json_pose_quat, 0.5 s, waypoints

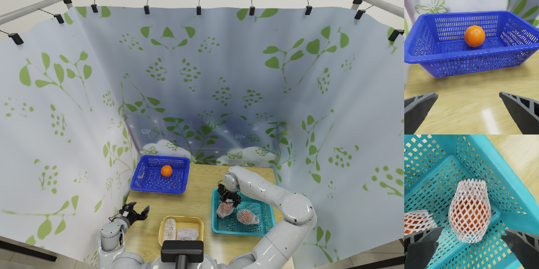R 387 -200 129, -7 6 -100, 70 72 -1, 79. L 356 306 119, 79 -22 -58, -26 -97 1, 79. Camera -47 -69 1170, 68 2 -74, 2 -100 -1
{"right": {"position": [0.387, -0.200, 0.129], "rotation": [0.044, -0.376, -0.925, -0.014], "gripper": 0.079}, "left": {"position": [0.356, 0.306, 0.119], "rotation": [0.065, 0.881, -0.114, 0.454], "gripper": 0.079}}

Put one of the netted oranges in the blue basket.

{"right": {"position": [0.379, -0.199, 0.066], "rotation": [0.047, -0.377, -0.925, -0.009]}}
